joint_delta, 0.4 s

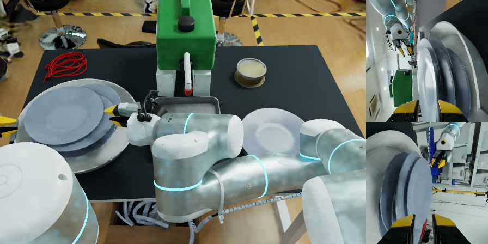R joints -18 44 -81 123 -3 140 -122, 645 230 153, 36 87 -34, 12 32 94, 24. L joints 88 99 45 81 2 9 135, 640 525 117, 37 -90 -23, -9 21 -97, 24. Camera 57 38 845, 63 -2 -78, -2 -100 1

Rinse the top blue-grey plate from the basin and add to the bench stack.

R520494490491506507502499 L494493500482497493500501
